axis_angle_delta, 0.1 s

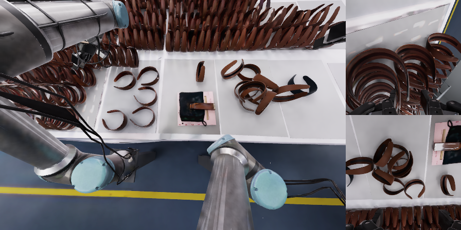R 374 -368 431, 48 -1 -88, 1 100 0, 87. L 510 580 170, -49 69 -53, -79 -10 60, 42. Camera 107 6 644, 29 5 -95, 7 -100 -3

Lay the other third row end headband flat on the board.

right gripper: 8.7
left position: -1.0 1.0 -1.0; rotation: 0.27 -0.96 -0.01 0.5; gripper: 4.2
